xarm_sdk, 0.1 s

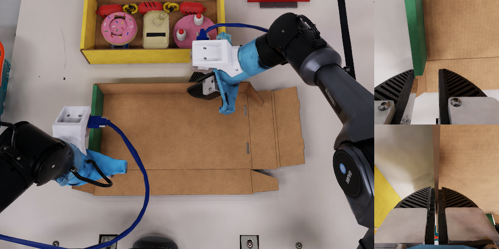R 389 -40 180, -3 63 -78, -100 -1 3, 2. L 204 158 197, 4 -3 -100, -2 -100 3, 25. Camera 122 -29 834, 27 1 -96, 0 -100 -1
right.set_servo_cartesian([389.0, -39.9, 180.1, 178.0, 38.9, -90.6])
right.set_gripper_position(22)
left.set_servo_cartesian([203.7, 157.6, 196.5, 178.2, -2.2, -1.1])
left.set_gripper_position(219)

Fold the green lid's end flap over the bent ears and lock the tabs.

right.set_servo_cartesian([389.4, -40.6, 180.2, 177.8, 38.5, -91.3])
right.set_gripper_position(0)
left.set_servo_cartesian([201.8, 173.3, 190.7, 180.4, -3.8, -12.9])
left.set_gripper_position(231)
